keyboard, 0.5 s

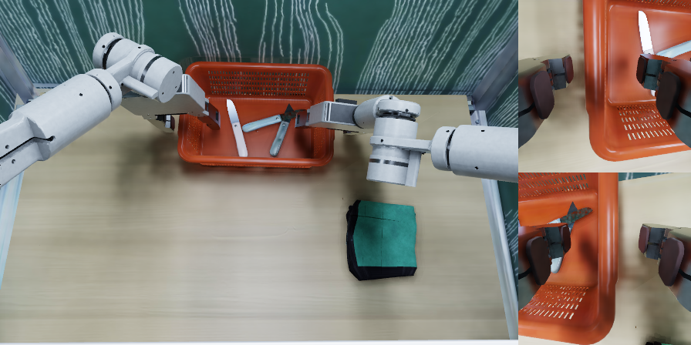R 155 1148 627, -14 89 43, 98 19 -7, 101. L -158 1150 631, 17 96 24, 99 -16 -6, 102. Camera 1216, 0 92 40, 100 0 0

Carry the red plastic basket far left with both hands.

R> a2 f2 w1 x10 L> d2 w8 i1 x10
